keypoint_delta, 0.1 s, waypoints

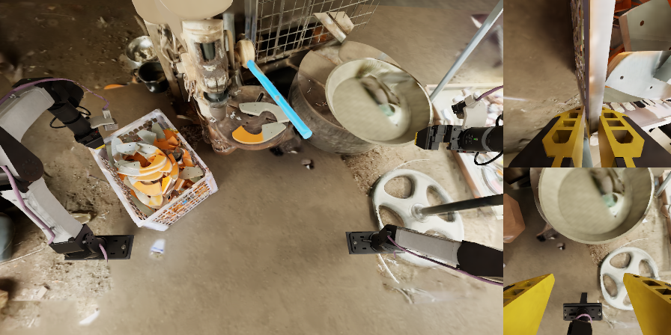R 555 477 276, -1 88 47, 100 1 -1, 94. L -531 704 346, 11 97 -21, 62 -23 -75, 13. Camera 927, 5 93 35, 100 -6 0

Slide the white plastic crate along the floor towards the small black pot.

R500500500495500500504500500 L471478503496508533511499512
